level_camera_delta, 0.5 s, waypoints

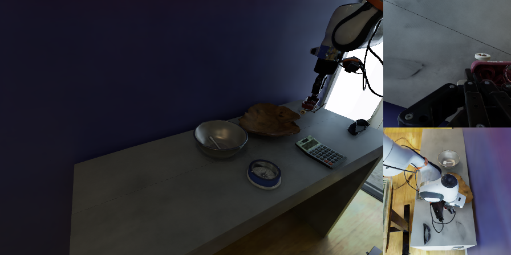R 534 336 763, -1 100 2, -65 1 -76, 4. Camera 458, -1 53 85, 100 1 0

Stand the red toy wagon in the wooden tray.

R377486498497496499496
